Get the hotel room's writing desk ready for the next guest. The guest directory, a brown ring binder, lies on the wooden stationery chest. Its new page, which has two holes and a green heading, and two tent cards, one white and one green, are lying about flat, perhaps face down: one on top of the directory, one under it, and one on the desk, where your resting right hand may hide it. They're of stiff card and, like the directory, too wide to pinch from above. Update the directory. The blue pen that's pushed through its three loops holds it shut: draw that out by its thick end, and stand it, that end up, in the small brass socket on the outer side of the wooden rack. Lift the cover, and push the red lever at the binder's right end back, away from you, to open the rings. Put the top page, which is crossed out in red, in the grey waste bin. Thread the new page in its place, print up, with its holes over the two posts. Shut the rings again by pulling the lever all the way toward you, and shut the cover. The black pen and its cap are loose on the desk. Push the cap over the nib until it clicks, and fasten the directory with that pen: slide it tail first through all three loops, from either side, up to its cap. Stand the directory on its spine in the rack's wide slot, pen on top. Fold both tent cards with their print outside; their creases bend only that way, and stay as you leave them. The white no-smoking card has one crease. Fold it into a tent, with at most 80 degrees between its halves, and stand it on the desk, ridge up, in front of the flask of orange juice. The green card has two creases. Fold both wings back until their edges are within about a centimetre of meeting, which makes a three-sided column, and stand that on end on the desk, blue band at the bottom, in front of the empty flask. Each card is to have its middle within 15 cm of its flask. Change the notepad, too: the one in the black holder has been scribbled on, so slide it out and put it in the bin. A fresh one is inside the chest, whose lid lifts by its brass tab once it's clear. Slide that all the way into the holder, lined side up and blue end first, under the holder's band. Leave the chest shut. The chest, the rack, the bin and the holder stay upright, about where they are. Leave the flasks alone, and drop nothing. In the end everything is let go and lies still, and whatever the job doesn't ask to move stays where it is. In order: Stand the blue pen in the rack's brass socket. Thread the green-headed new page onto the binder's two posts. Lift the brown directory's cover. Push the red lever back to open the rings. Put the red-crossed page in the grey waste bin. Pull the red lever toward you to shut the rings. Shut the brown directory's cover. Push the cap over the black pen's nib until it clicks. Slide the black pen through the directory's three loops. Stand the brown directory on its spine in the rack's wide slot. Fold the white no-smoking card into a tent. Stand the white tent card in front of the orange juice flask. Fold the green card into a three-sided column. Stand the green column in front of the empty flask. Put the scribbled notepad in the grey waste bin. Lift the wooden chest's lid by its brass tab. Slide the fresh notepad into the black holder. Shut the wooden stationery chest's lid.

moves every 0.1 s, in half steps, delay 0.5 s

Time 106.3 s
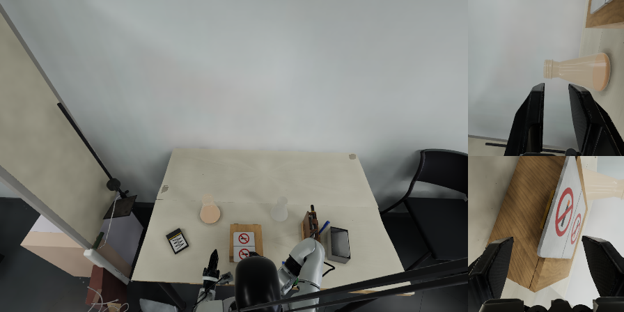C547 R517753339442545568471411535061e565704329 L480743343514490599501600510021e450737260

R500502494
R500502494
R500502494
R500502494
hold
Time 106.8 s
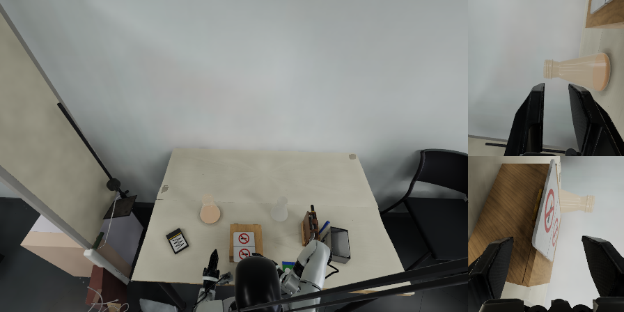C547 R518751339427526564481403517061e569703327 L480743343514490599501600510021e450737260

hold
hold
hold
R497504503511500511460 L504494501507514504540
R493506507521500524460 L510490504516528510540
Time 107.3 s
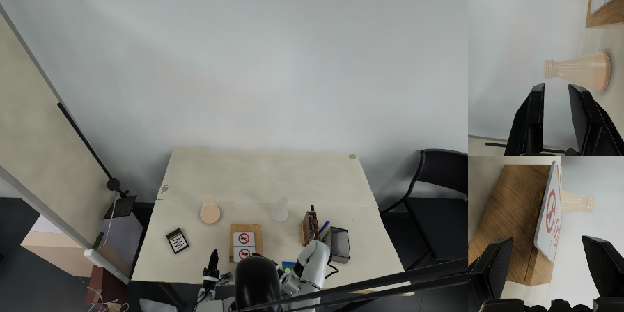C547 R519751338427526563480404518061e569704327 L480743343514490599501600510021e450737260

R492504514531500531460 L516484510526546517540
R489496520536500532474e520566477 L519480513531556519530
R496494516526500522488e525542477 L519478513534562522518
R503496511513500510500 L516478513531562522506
R503498508 L514480514529564525500
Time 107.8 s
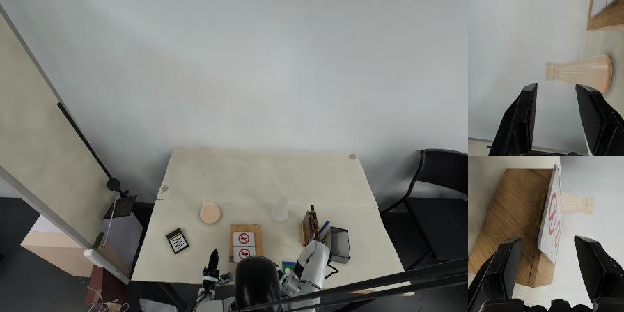C547 R518752337426523563483403516037e570706327 L481743343519488597499599512044e448736262

R503498506 L514478514524564527500
R501498504e520506486 L517480514520564531500
R501498504e522508483 L519484513515564537500
R499482501 L523476520508562541500
R491468497 L526472525498560545500
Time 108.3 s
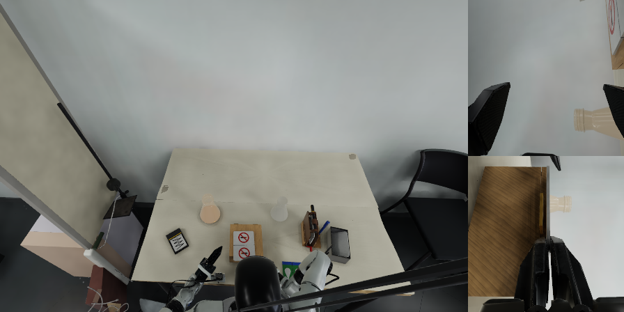C547 R517753339424501565500400501003e573717324 L487737346563473573494592538083e439729275

R500436520482512519499 L522472527491544538500
R506412545462526533499 L517480525485530533500
R512400568444536546499 L504490516487512519500
R505400566438534552499e543438461 L497492511493504507500
R505400569438536554499e535444461 L493492507
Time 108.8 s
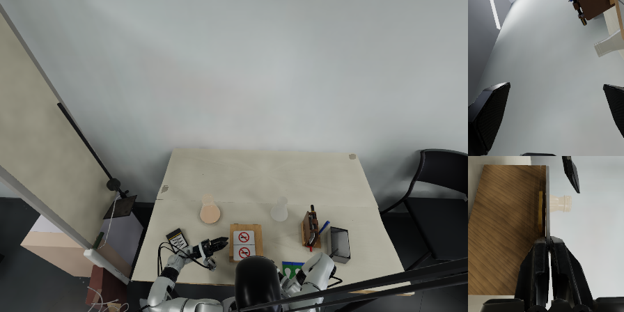C547 R517752339424501565499400501003e576716322 L494730349595485527497582557083e439722295

R504396571440536556499 L496484510
R504394571440534556499 L497480509504496496500
R508398572437534556499 L497480509504496496500
R506414562433526555499 L497482509504498496500
R502424552430516555499 L497486506
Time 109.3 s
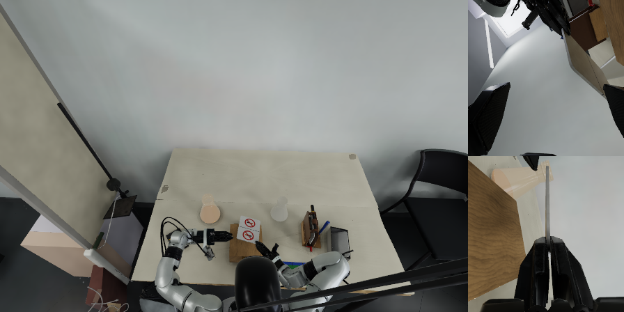C547 R521734351440507579525407528003e582703318 L498728351600505507492585551083e443717308

R499442535438506549499 L499492504
R496452524448500542499
R495462517455496537499
R495460514458494537499
R492458511454490542499
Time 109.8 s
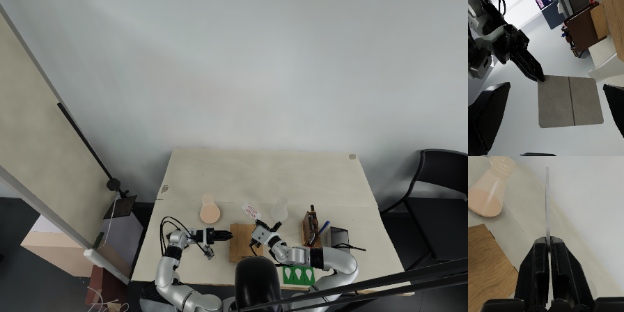C547 R521716364453528583562444554003e584691313 L497727352600504508492585552083e443717308

R490454510451488547499
R490442507451482556499
R501428507453482560499
R509446506448480564499
R507464501446478567499
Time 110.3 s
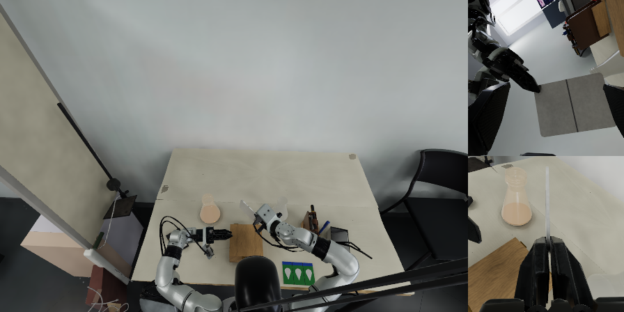C547 R519712367442548566570488570003e583689314 L497726353600504508492585552083e443716308

R517470503451478570499
R517474500453478571499e482542516
R520478500456478571499e478546517
R521476498457476573499
R530476498458478571499
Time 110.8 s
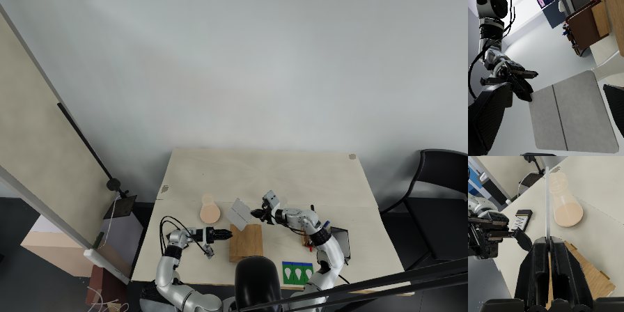C547 R515708367416544534552544573003e578700322 L497726353600504508492585552083e443716308

R528486497457478573499
R525512477467484554499
R522520454478488543499 L499506501
R515506447495492528499 L499506501
R508488457506496520499
